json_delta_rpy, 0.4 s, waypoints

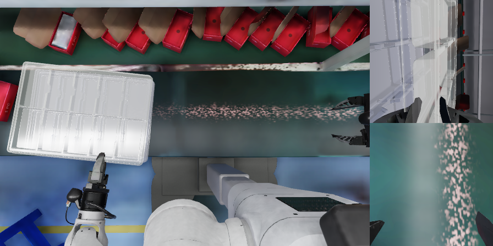R 216 -275 128, 1 47 -88, 100 -2 0, 82. L 113 455 105, 97 -8 -25, 24 -7 97, 21. Camera 156 194 870, 8 0 -100, -1 -100 0

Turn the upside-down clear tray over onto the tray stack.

{"right": {"position": {"x": -0.1, "y": -0.1, "z": -0.1}, "rotation": {"roll": 0.0, "pitch": 0.1, "yaw": 0.0}}, "left": {"position": {"x": 3.4, "y": 0.6, "z": -3.6}, "rotation": {"roll": -2.6, "pitch": -0.4, "yaw": 0.0}, "grip": 0.00}}
